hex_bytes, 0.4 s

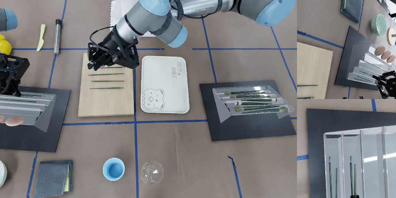R -486 723 332, 0 97 -25, -11 -24 -96, 3. L -159 574 378, -67 72 -20, -69 -70 -21, 22. Camera 808, 5 91 41, 100 -6 0

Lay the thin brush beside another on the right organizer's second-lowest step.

8018048027F87FB802FFC800800800800800800C08
